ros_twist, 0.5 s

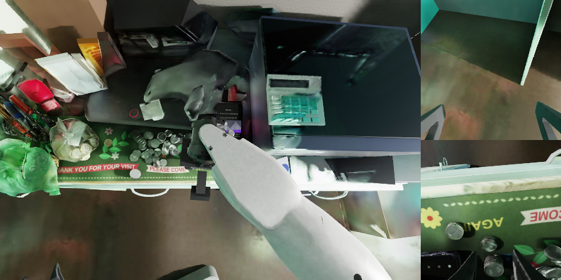R 730 -316 49, -1 0 -100, 43 90 0, 35. L 594 299 -233, 78 8 -62, -1 -99 -14, 89. Base. Camera 657 -256 590, 21 -19 -96, -36 -93 10

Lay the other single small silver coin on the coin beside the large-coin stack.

right_twist: {linear: {x: -0.036, y: 0.003, z: 0.057}, angular: {x: -0.01, y: 0.00, z: -0.01}}
right_gripper: {position: 0.036}
left_twist: {linear: {x: 0.000, y: 0.000, z: 0.000}, angular: {x: 0.00, y: 0.00, z: 0.00}}
left_gripper: {position: 0.089}
cmd_vel: {linear: {x: 0.000, y: 0.000}, angular: {z: 0.000}}
